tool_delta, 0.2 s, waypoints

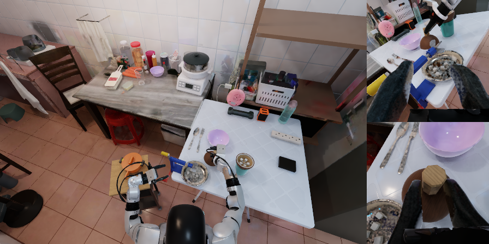R 176 910 510, -7 63 77, 99 17 -4, 25. L -105 842 375, 89 19 41, 34 33 -88, 46. Camera 1034, -1 76 65, 100 2 0

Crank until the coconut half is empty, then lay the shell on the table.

R491515533486497491475 L497500500500498499501
